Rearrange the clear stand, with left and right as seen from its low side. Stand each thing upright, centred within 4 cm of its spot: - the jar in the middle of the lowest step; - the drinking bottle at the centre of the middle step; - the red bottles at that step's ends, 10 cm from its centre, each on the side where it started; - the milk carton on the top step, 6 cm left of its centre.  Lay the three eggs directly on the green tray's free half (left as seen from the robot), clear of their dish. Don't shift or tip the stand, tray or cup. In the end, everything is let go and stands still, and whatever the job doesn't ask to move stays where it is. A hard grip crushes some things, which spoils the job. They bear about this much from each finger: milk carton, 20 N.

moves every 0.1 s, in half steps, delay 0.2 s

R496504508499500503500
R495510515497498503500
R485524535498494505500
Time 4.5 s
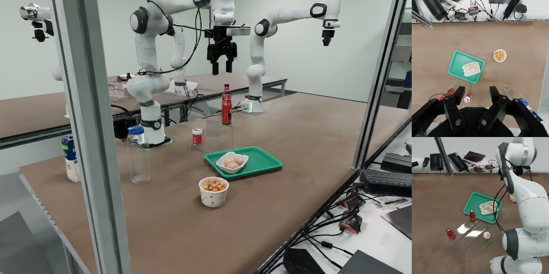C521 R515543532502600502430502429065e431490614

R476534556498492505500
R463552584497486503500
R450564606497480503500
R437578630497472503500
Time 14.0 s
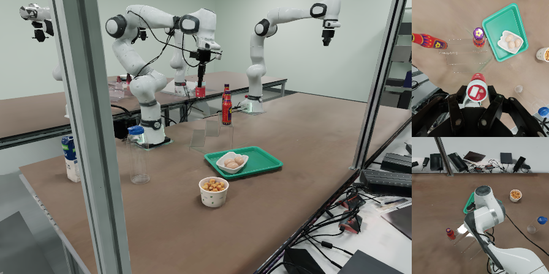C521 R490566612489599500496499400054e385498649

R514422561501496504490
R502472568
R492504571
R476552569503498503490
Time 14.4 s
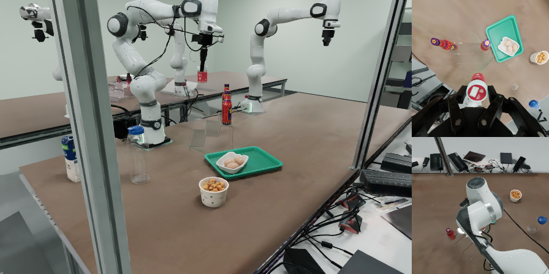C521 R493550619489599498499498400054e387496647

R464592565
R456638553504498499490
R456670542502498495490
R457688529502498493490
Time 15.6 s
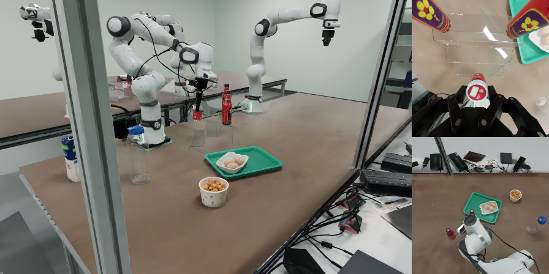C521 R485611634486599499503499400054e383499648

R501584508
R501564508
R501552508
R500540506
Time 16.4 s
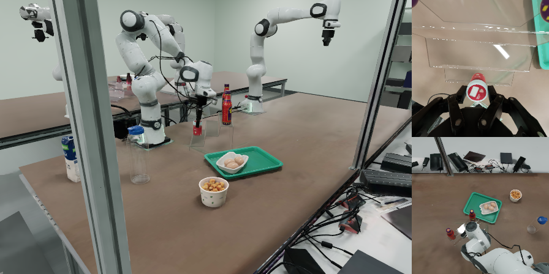C521 R485633635486599499505500400054e399492644

R499516498e506500511
R499512498e504502511
R499510496
R493506492
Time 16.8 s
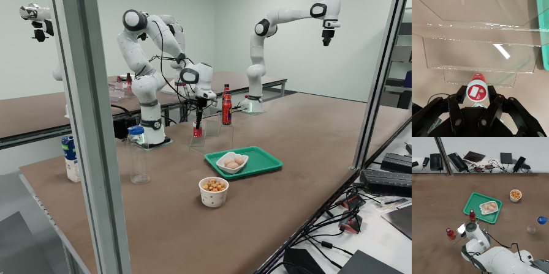C521 R485635636486599500505500400054e402491644

R489504487
R489502487
R489502487
R489502487
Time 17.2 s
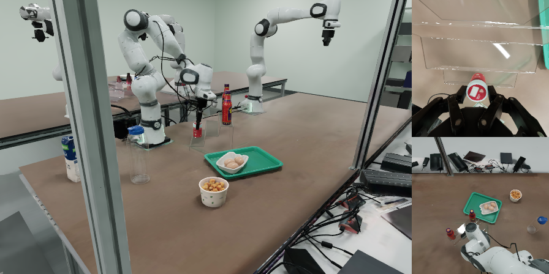C521 R485636636486599500504500400054e403491644

R489502487
R489502487
R489502489
R492502490
R493502494
R497502497
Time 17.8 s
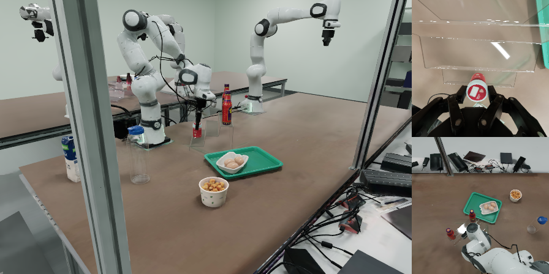C521 R484636635488599500503500400054e402491645

hold
hold
hold
R498502501501496502514
R498502501501496502511
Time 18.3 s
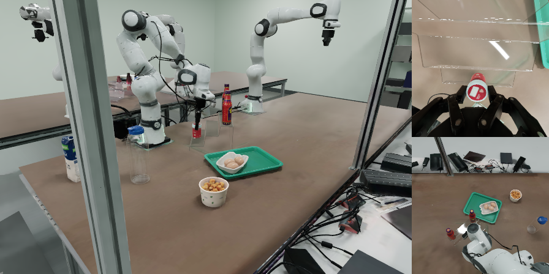C521 R484636634488599499504500400054e400492645

R498500501501498502511
R501500502500498500507
R508496504
R510494505
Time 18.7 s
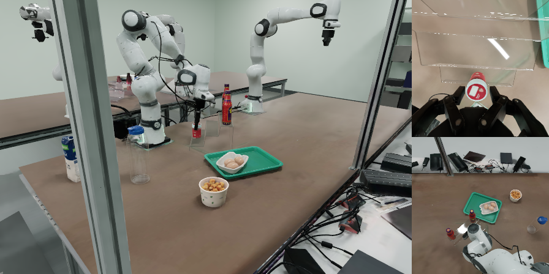C521 R483637634487599499504500400065e400492645

R510494505
R511494507
R511494507
R511494507
R511494507
R511484507
R509476507
R508450505
R507426506
R507388506501498497500
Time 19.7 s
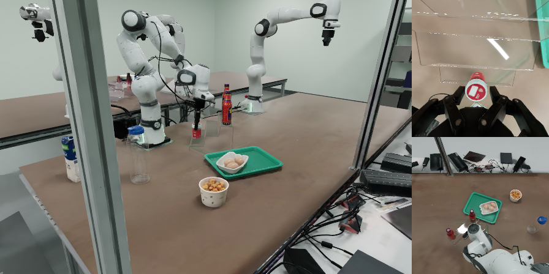C521 R483636634488599499505499400065e399492646

R506358504500494496500
R516336509500492494500
R526324514497490493500
R548324525497488493500
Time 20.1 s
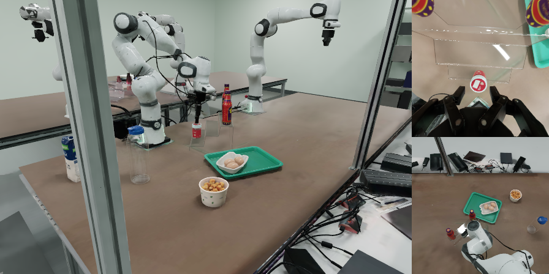C521 R485624635489599501506501400065e389496647

R565328536496486495500
R583338546497486499500
R596348552498486501500
R608360556499488503500
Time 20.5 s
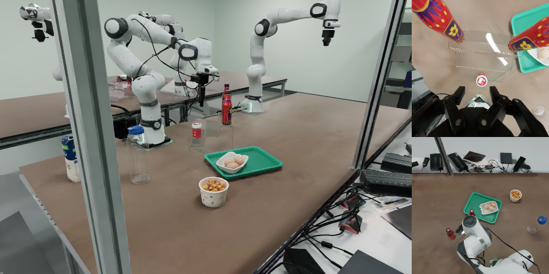C521 R492599639496600500512500401065e379501649

R618370559500488504500
R620382558500492506500
R622390557499494509500
R612410548499498509500
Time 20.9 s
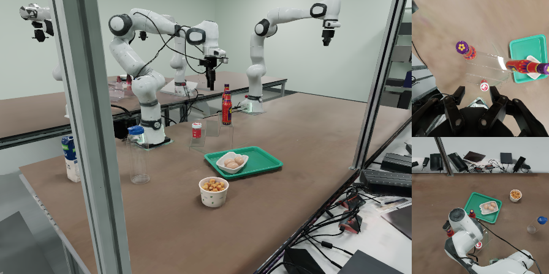C521 R507579648502600500521499402065e386497647

R603426543499500509500
R586454536499502509500
R572476533498504511500
R550508520497506510500
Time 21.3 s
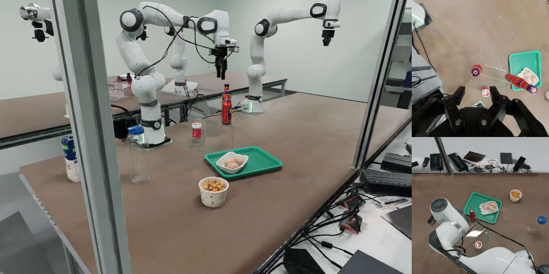C521 R522566657503600501526500403065e400492645

R531530510497506510500
R519536499496506508500
R517532494497506503500
R512520487496508500500
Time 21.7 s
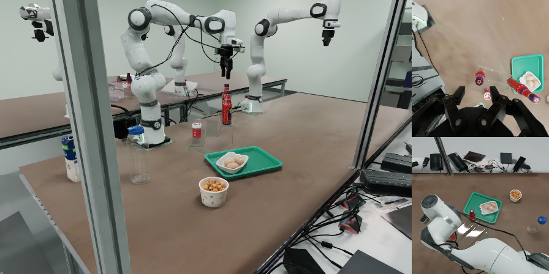C521 R528567661499600501527502404065e409490642

R503512480497508497500
R501506480497508497500
R502502482497506497500
R501500485497506497500
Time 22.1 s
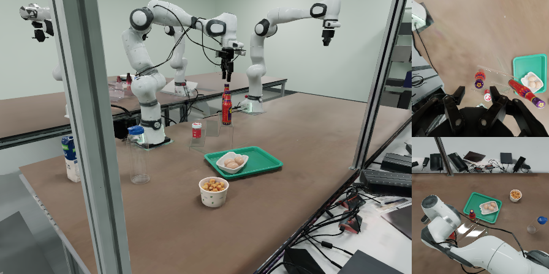C521 R528571661498600502527502404065e411489642

R501498487497506497500
R501498487497506497500
R501498487497506497500
R502500489497506499500
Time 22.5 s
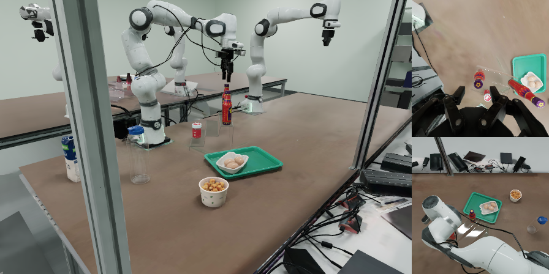C521 R528571660499600501527502404065e411489642

R502500489497506499500
R502500489497506499500
R502500489497506499500
R502500489497506499500
R502498489497506499500
R502498489497506499500
R502498489497506499500
R503500490
R503500490
R502500493
R502500493
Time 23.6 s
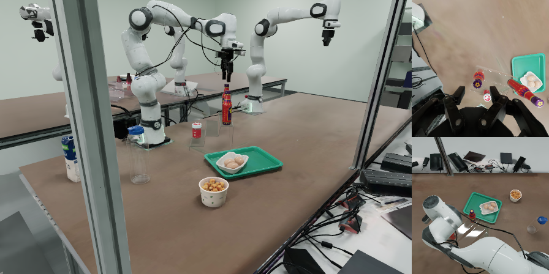C521 R528571660500600501526501403065e410489642

R502500495
R500500496
R500500496
R500500496
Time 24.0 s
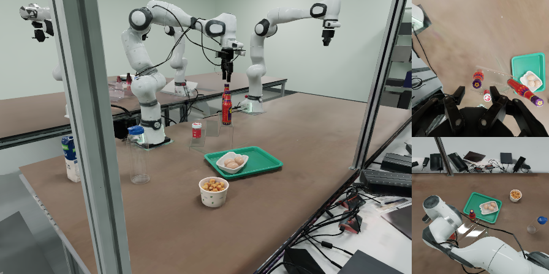C521 R529571659500600501525501403065e410489642

R500500496
hold
hold
hold
hold
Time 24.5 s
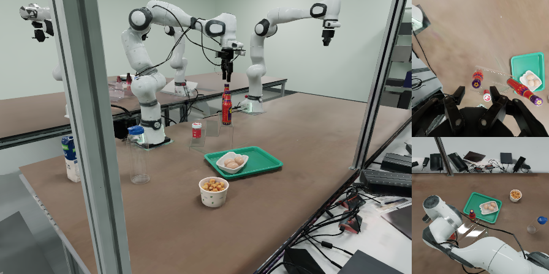C521 R529571659500600501524501403065e410489642

hold
R505508507
R509514512
R509532512
R508546510
R507550506
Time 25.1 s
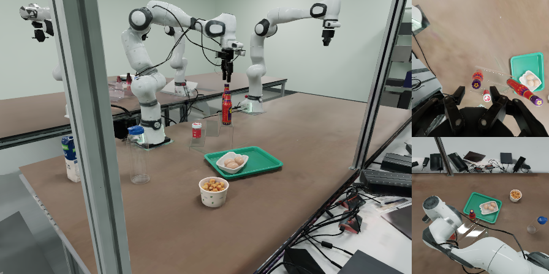C521 R529571659501600500524500403065e410489643

R506548504
R506532504
R506518504
R506508504501498502460
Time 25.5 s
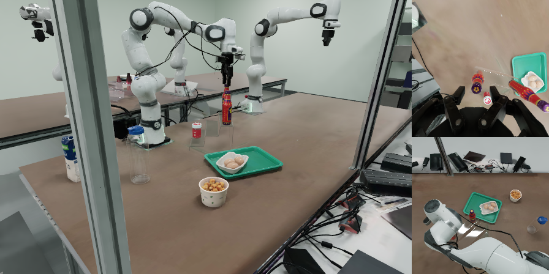C521 R529578660501600500524499403065e411489643

R506504504501498502460
R504504505501498502460
R504502505501500502460
R504502505501500502460
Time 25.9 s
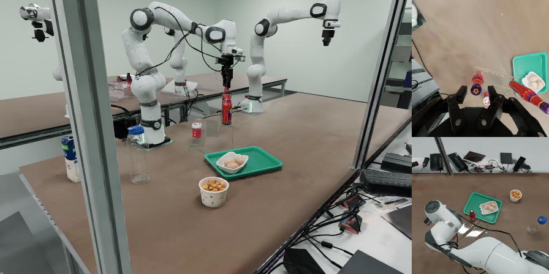C521 R529579660501600499524499403051e411489642

R504502505501500502460
R506502504501500502468
R506502504503500501472
R506502504503500501472
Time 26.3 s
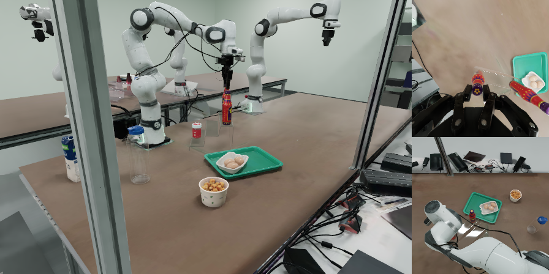C521 R529579660500600499524499403028e411489642

R506502504503498501472
R506502504
R506502504
R506502504
R504502505
R504502505
R504502505
R504502505
R504502505
R503502503
R503502503
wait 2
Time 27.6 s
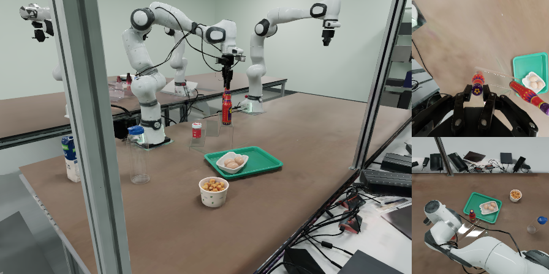C521 R530579660500600500524499403028e412489642

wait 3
R496494500
R493484498
R491468499
R489450498
R470442499
R451438499
R419448500500496500490
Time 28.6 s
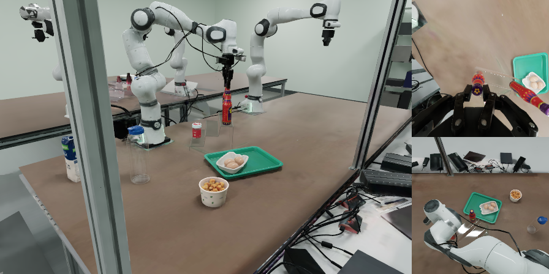C521 R530578660500600500524500403028e412489642

R393458504500492500490
R377476507499492498490
R368492507499492496490
R388510503500492496490
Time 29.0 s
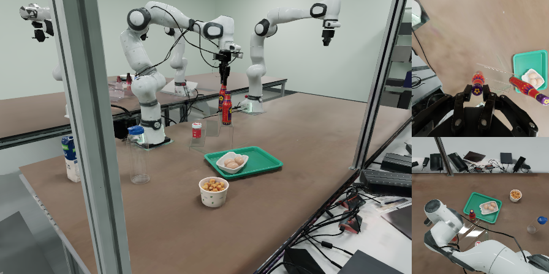C521 R523574660498600500526500403028e406490643

R412524499500494496490
R442542494502494495490
R466556494502494495490
R482558496504496494490
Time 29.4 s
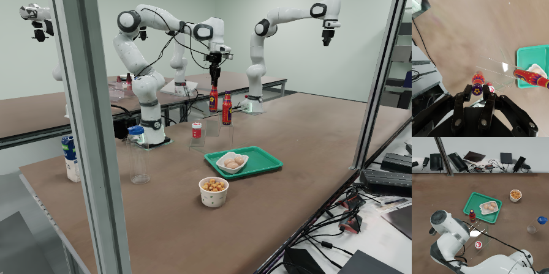C521 R509577662498600499529499404028e394494645

R489554498502496495490
R490542502502496495490
R493532505502496495490
R495520508502496495490
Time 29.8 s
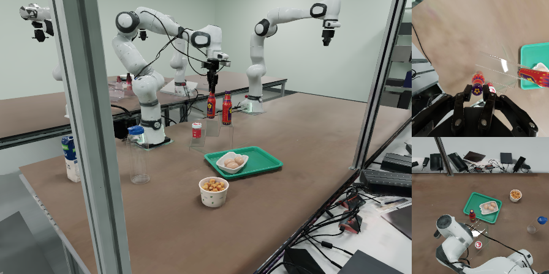C521 R507587660498600499530499405028e391494646

R496514508504498494490
R496508508504498494490
R496506508502498495490
R496504508
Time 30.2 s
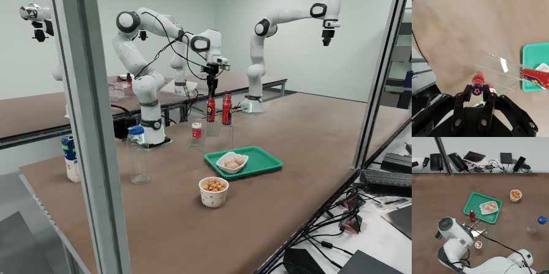C521 R507592660498600499531499405028e392494646

R496502508
R496500508
R496502508
R493502503
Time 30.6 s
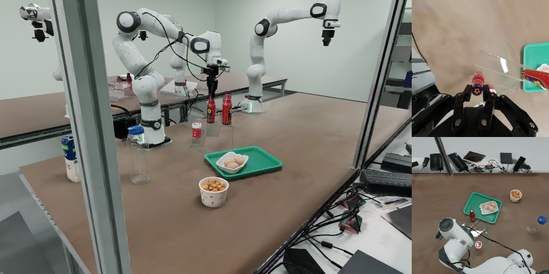C521 R507594660498600498531499405028e392494646

R487502499
R486502497
R486502497
R487502499
R487502499
R487502499
R487502499
R487502499
R489502498
R489502500
R491502499
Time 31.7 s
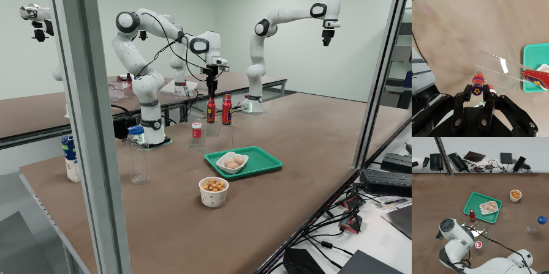C521 R506594660499600499531499405028e391495646

R494502500
R496502500
R496502500
R496502500
